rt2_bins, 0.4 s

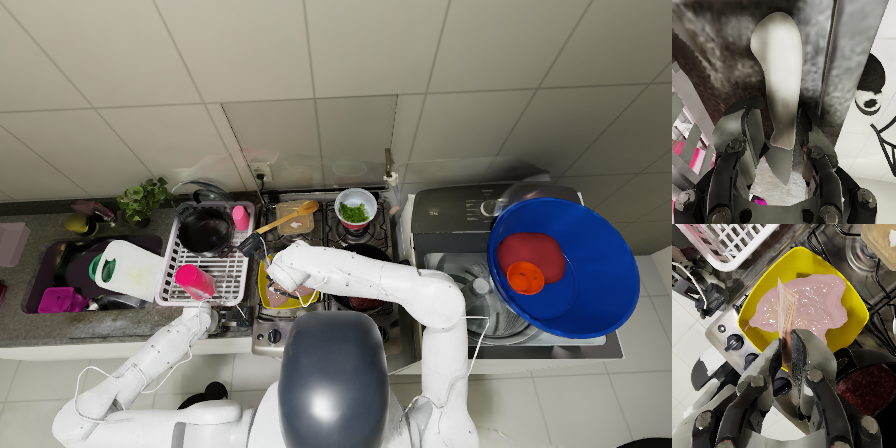R 406 158 268, 30 35 -89, 76 -65 0, 8. L 311 390 -24, 17 0 -99, -99 1 -17, 27. Camera 69 -21 1201, 46 0 -89, -1 -100 -1

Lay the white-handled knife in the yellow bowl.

0 131 132 96 129 127 128 255 127 128 131 128 128 128 255
